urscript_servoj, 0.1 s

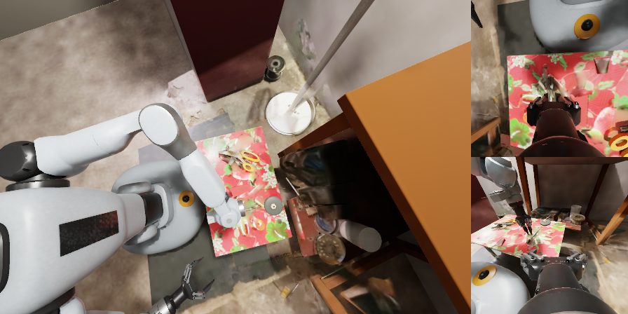R joints -120 74 70 137 20 -32 -36, 300 -317 135, 78 23 -59, 29 -96 0, 102. L joints 153 84 -93 -79 0 -16 52, 453 -125 44, -1 -20 -98, -2 98 -20, 23. Camera 504 40 888, 4 14 -99, 97 -23 0
servoj([-2.0937, 1.2940, 1.2270, 2.3885, 0.3442, -0.5669, -0.6264]) # right
rq_move(0) # right
servoj([2.6702, 1.4624, -1.6298, -1.3822, -0.0053, -0.2827, 0.9034]) # left
rq_move(196) # left

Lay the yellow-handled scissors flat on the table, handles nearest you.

servoj([2.6491, 1.4052, -1.6479, -1.4138, -0.0866, -0.1967, 0.9413]) # left
rq_move(111) # left
